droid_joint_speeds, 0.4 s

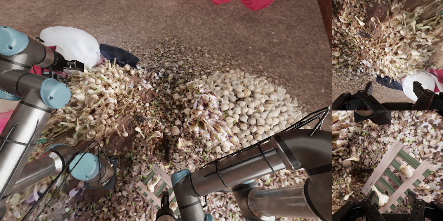R joints 198 -95 130 -120 -113 19, -139 -13 265, 40 5 -92, -92 2 -40, 73. L joints 72 -126 111 -103 -81 -17, 377 412 579, 50 1 -87, -1 100 0, 87. Camera -142 -22 1130, 50 1 -87, 2 -100 0

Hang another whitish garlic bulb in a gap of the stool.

[-0.24, 0.26, -0.32, 0.23, 0.06, -1.63, 0.16, 0.00, 0.00, 0.00, 0.00, 0.00, 0.00, 0.00]
